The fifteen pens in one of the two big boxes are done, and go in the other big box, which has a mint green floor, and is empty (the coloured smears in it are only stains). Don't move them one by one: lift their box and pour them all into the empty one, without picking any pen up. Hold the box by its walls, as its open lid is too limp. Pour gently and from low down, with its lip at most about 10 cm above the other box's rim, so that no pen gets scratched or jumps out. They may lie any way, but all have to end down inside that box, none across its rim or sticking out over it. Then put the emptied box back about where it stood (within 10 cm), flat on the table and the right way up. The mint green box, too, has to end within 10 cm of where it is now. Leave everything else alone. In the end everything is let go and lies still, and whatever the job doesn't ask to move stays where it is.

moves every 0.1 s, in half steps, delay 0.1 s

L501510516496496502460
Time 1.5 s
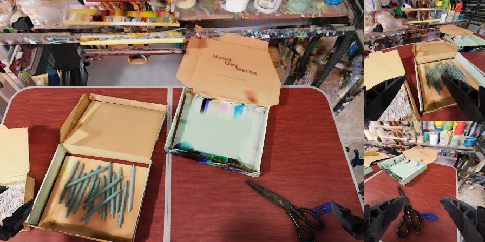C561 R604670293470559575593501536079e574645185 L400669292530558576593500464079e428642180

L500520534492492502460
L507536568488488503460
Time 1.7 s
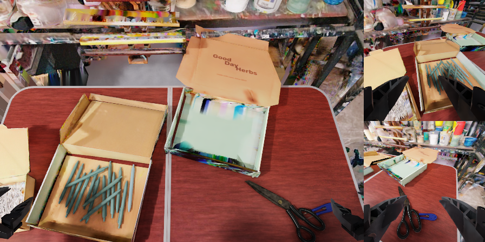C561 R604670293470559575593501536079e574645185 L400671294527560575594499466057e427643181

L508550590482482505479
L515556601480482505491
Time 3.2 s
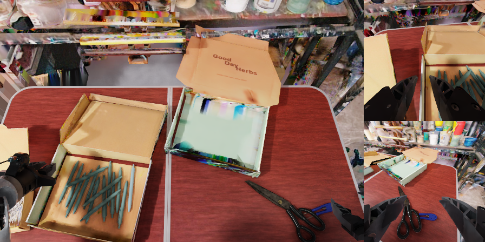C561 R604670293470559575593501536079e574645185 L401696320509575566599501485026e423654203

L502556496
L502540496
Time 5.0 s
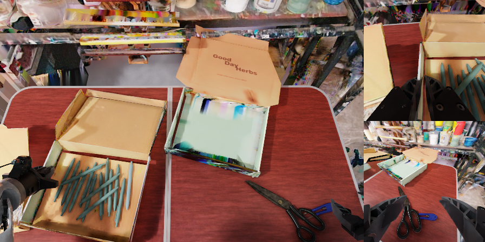C561 R604670293470559575593501536079e574645185 L401695319509576564599500486004e422654203

L502440502
L500458502
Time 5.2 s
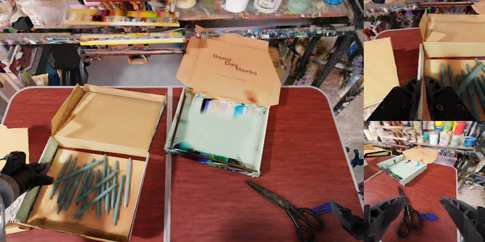C561 R604670293470559575593501536079e574645185 L401687319509576565599500486004e420653204

L502480502
L502490502
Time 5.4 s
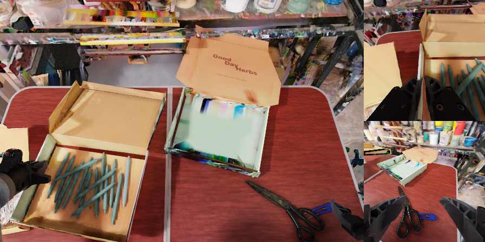C561 R604670293470559575593501536079e574645185 L401685319509576565599500486004e419653204

L502496502
L502496502
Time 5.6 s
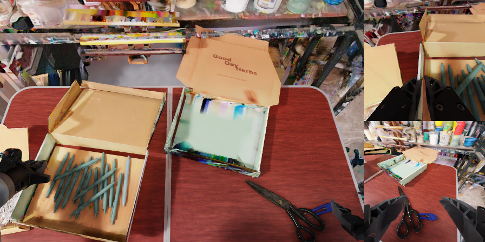C561 R604670293470559575593501536079e574645185 L401685319509576565599500486004e419653204

L502496502
L502496502
L502496502
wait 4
L504488502502502504497
L508476504502504510497
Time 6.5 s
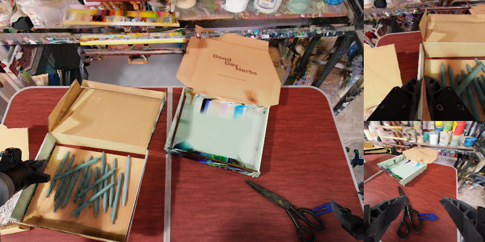C561 R604670293470559575593501536079e574645185 L402684320509575565599501485004e418652204

L517458513503508518497
L527448519505510522497
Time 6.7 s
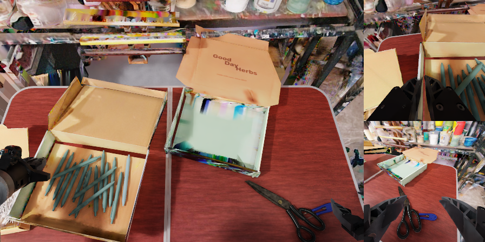C561 R604670293470559575593501536079e574645185 L402680321506575566598507483004e417652204

L543442528507516524497
L552440536507520522497
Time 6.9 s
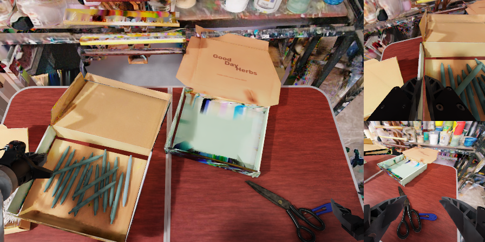C561 R604670293470559575593501536079e574645185 L405676322503574567597514480004e417652206

L568448547509524516497
L577456558509526512497
